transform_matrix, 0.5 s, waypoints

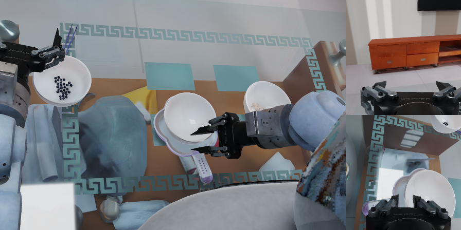R 347 -137 51, 25 42 -87, 96 -1 27, 29. L 544 202 173, 95 -17 -25, -18 -98 -2, 103. Camera -1 193 878, 42 -30 -85, -13 -95 27
right matrix: -0.110 0.962 0.250 0.347 0.908 -0.005 0.419 -0.137 0.405 0.272 -0.873 0.051; gripper: 0.029
left matrix: 0.239 -0.181 0.954 0.544 -0.065 -0.983 -0.170 0.202 0.969 -0.022 -0.247 0.173; gripper: 0.103

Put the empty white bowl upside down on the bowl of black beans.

right matrix: -0.111 0.962 0.250 0.348 0.907 -0.005 0.421 -0.136 0.406 0.273 -0.872 0.049; gripper: 0.000
